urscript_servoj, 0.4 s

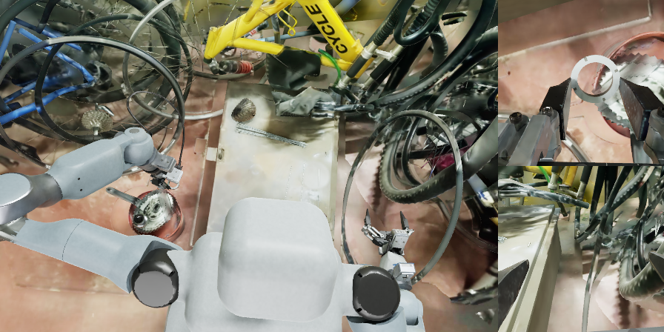R joints -146 70 60 133 36 16 -6, 252 -370 419, 95 0 -31, 0 -100 1, 101. L joints 120 17 -56 -112 -15 11 53, 319 322 300, -4 -16 -99, -96 27 0, 40. Camera -25 38 1526, 33 2 -94, 8 -100 1
servoj([-2.5401, 1.2175, 1.0489, 2.3243, 0.6326, 0.2747, -0.1115]) # right
rq_move(0) # right
servoj([2.0958, 0.2903, -0.9748, -1.9533, -0.2580, 0.1912, 0.9224]) # left
rq_move(155) # left

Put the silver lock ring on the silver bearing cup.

servoj([1.9722, -0.3895, -1.0829, -1.9883, 0.2079, -0.0255, 1.3545]) # left
rq_move(183) # left
